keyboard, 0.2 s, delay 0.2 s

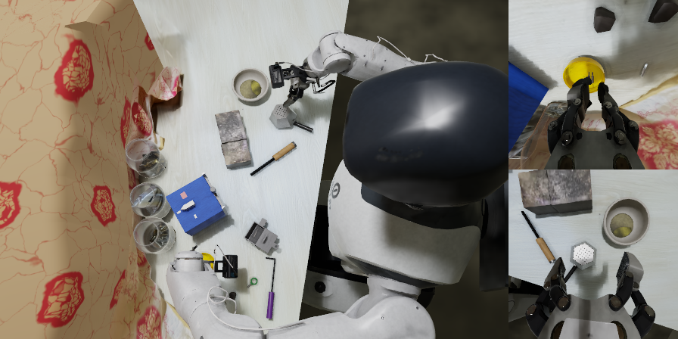R 94 1063 578, -57 82 -8, -15 -1 99, 100. L -170 1165 -10, 0 100 1, 3 1 -100, 12. Camera 1206, 0 96 27, 100 0 0

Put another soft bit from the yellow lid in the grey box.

L> f6 w1 x1
